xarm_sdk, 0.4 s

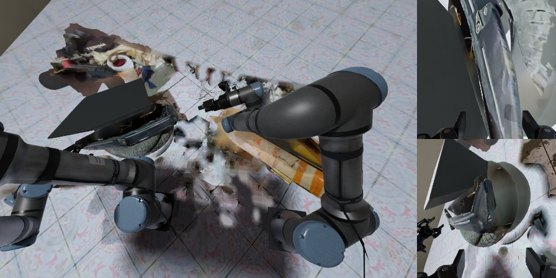R 535 144 327, -14 90 -42, 40 -34 -85, 75. L 244 733 308, 86 -10 -51, -51 3 -86, 70. Camera 84 5 1017, 37 11 -92, 12 -99 -7
right.set_servo_cartesian([534.7, 144.1, 327.1, -116.1, -17.9, 17.5])
right.set_gripper_position(726)
left.set_servo_cartesian([244.2, 732.7, 307.5, -120.5, -1.5, -95.7])
left.set_gripper_position(684)

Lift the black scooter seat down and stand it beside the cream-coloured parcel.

right.set_servo_cartesian([545.8, 177.5, 319.7, -116.3, -17.8, 19.5])
right.set_gripper_position(724)
left.set_servo_cartesian([239.1, 759.1, 301.6, -118.6, -1.3, -94.7])
left.set_gripper_position(681)
